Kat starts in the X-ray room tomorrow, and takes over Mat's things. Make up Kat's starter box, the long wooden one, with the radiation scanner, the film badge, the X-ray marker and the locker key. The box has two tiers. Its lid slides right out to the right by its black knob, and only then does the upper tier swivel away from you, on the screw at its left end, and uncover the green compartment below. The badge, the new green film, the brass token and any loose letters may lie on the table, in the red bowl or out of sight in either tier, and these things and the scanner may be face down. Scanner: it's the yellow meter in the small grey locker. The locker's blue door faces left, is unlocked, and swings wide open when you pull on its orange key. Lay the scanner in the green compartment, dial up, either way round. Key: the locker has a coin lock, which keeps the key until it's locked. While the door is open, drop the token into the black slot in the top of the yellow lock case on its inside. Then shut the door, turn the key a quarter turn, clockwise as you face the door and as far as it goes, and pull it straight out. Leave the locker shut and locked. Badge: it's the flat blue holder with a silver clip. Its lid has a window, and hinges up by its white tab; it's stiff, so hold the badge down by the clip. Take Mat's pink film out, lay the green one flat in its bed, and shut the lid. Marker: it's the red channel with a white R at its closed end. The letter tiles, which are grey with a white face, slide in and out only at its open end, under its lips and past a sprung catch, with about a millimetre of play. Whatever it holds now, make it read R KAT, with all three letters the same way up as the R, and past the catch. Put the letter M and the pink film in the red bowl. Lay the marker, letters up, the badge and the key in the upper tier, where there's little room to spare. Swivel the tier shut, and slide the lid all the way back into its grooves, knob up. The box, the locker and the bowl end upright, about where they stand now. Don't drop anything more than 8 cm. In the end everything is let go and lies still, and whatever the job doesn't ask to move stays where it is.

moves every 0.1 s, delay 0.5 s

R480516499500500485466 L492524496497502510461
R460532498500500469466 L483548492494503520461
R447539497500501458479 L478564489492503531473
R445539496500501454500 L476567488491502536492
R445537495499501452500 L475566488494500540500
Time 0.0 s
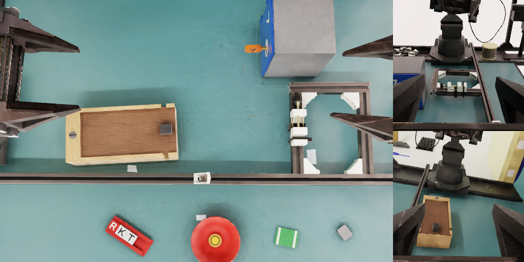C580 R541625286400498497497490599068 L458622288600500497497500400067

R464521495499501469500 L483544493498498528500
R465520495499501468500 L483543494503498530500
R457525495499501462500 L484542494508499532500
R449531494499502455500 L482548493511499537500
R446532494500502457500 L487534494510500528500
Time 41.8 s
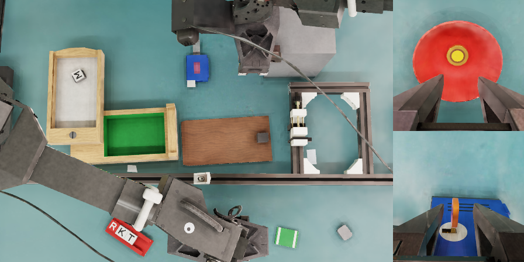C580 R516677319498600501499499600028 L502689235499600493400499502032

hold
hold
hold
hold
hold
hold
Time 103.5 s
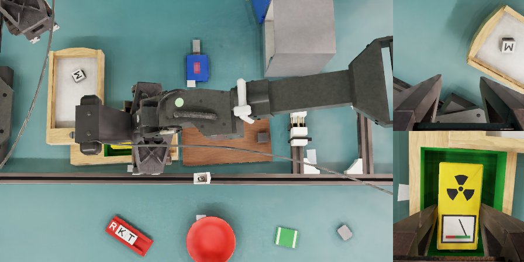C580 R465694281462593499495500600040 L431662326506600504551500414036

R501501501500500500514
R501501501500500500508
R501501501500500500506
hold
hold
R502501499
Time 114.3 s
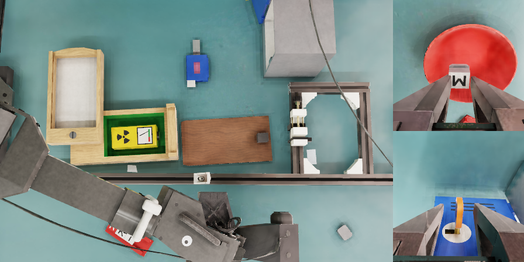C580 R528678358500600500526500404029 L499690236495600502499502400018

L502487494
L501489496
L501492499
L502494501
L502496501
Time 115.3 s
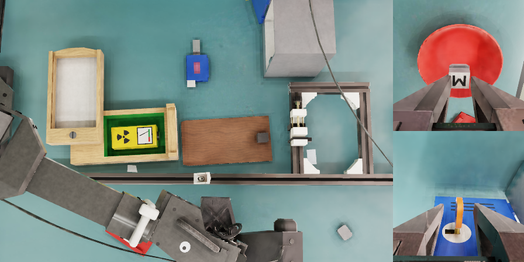C580 R528678358500600500526500404029 L500686234498600501497501400018

hold
R500500500500500500477
R500500500500500500477
R500500500500500500489
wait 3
R500500500500500500506
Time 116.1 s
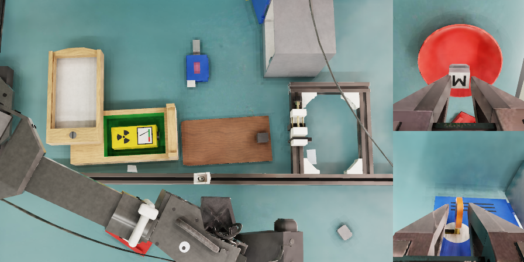C580 R528678358500600500526500404006 L501686234498600501497501400018

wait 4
R490499500500486500500
R481499500500472500500
R473498497500464500500
R471497494500463500500
R471497490500462500500
R471497487500462500500
R473497483500462500500
R475497480500461500500
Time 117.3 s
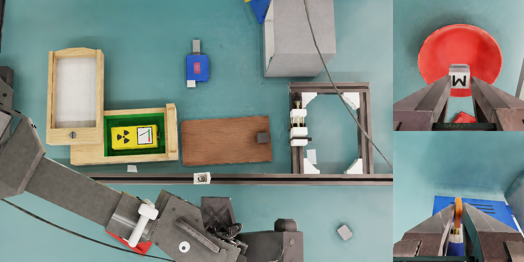C580 R524678359500600500551499414005 L501686234498600501497501400018

R479497479500461500500
R481497478500462500500
R486497477500462500500
R489498477500463500500
R492497477501463500500
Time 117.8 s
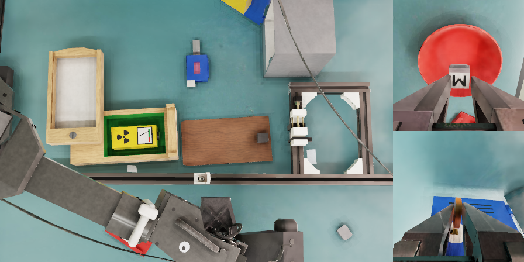C580 R512678353501600500590499457005 L501686234498600501497501400018

R495497475501463500500
R499497474501463500500
R502497473500463500500
R506497474500463501500
R508497476501463501500
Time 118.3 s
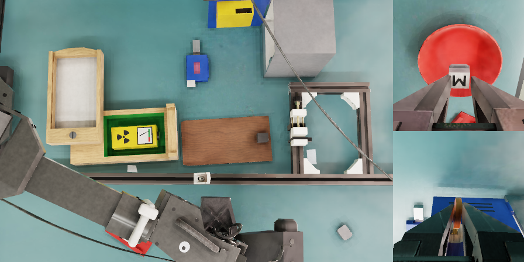C580 R505678343501600500599499515005 L501686234498600501497501400018

R511497477501463501500
R514497477501463501500
R517497480500463501500
R519497482500463501500
R521498484500464501500
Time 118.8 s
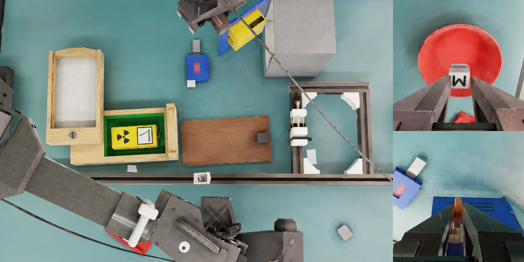C580 R506678330501600500573499568005 L501686234498600501497501400018

R523497487500464501500
R515497493500477501500
R507497498501491501500
R502497500
R500497501
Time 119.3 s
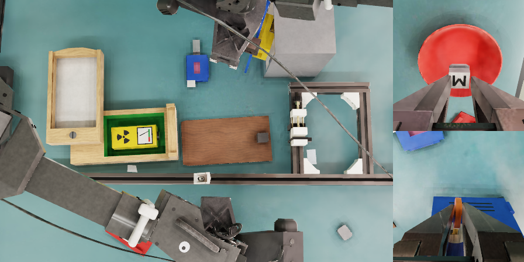C580 R513678321501600501522499598005 L501686234498600501497501400018

R501497502
R501498501
R500497501
R500498501
hold
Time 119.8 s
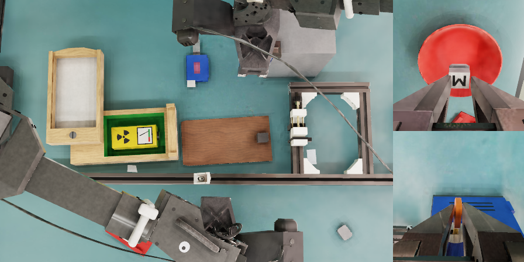C580 R517678319501600501502499600005 L501686234498600501497501400018

hold
R500498501
R500498501
hold
R499498501
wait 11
R500499501500500500520
R499499500500500500520
R499500499499500500513
hold
R500502500
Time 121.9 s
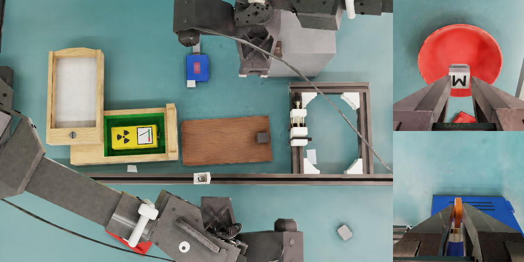C580 R517678319501600501502499600005 L501686234498600501497501400018

hold
R499502500
R500502500
R500502500
R500503500
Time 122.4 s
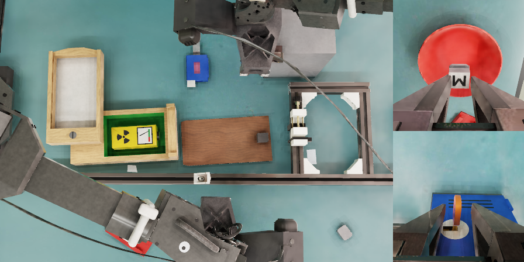C580 R517677319501600501502499600024 L501686234498600501497501400018

hold
hold
R500503500
R500502499
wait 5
L500507500500499499490
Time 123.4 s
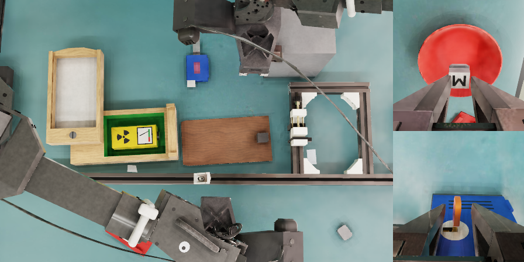C580 R517678319501600501502499600024 L501686234498600501497501400018

L500513500
L500512500
L500512499500499500490
L499515500
L498516501
L498516501
L497518500
L498520501
L497518501
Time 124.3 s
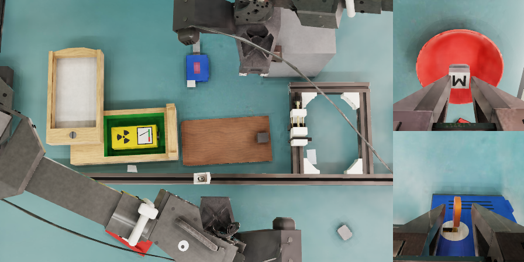C580 R517678319501600501502499600024 L501689234501600500499500400018

L498517500
L498516501
L498516501
L498513501
L498511501
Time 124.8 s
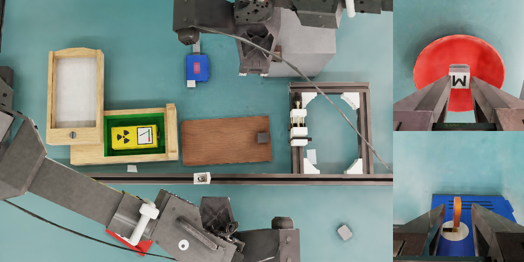C580 R517678319501600501502499600024 L501691233501600500499500400018

L498512501
L498511501
L498511501
L498508500
L499503500
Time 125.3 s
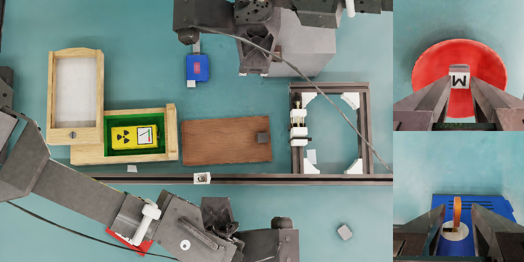C580 R517678319501600501502499600024 L502693233501600500499500400018

hold
hold
hold
L500500500500500500514
L499500499500500500508
L500500499500500500506
